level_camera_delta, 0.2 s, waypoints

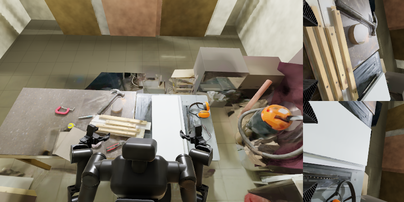R 303 1169 514, -19 59 78, 97 0 24, 105. L -348 1190 500, 33 64 70, 91 -1 -42, 99. Camera 1357, 2 83 55, 100 -2 0

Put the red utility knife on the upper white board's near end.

L511524467488525508475
